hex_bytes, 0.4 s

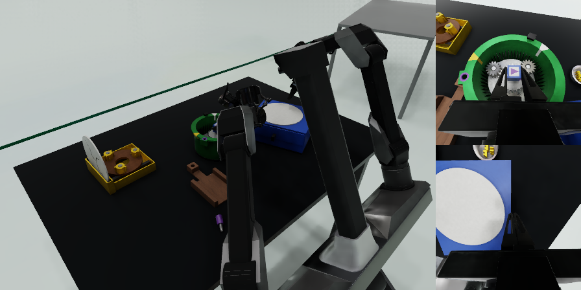R 290 569 1118, -37 91 20, 45 -1 89, 0. L -3 594 936, -72 51 47, 56 2 83, 24. Camera 694, 0 59 81, 100 0 0

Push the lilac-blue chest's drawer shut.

800800800800800800FFF8258047E97FE8027FCFFF
